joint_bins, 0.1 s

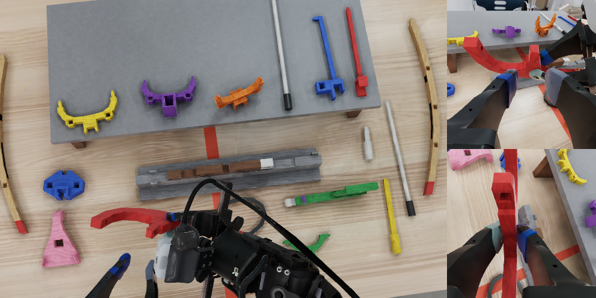R joints -7 9 -37 97 -31 24 -5, 225 75 125, 50 67 -55, 86 -29 42, 12. L joints 45 -12 2 97 -3 -16 -38, 176 113 169, 92 -38 -11, -37 -92 12, 26. Camera 130 14 824, 26 -3 -97, -12 -99 0

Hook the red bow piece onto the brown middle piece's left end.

128 128 128 128 128 128 128 0 128 128 128 128 128 128 128 71
